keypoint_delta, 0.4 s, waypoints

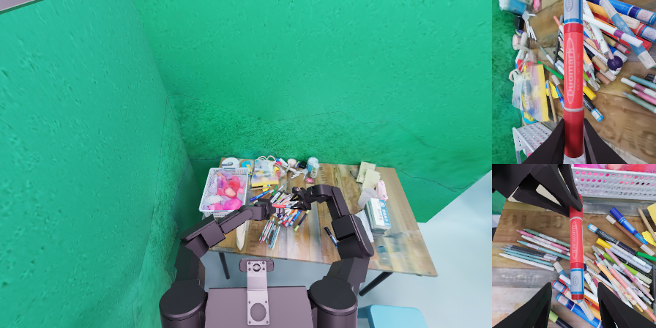R 206 996 653, -71 70 9, 9 -4 100, 43. L 88 1022 660, 36 69 63, -5 68 -73, 16. Camera 1171, -2 73 69, 100 3 0

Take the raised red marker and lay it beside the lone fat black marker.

R494494503502504496503503505 L500500500501489512499511488
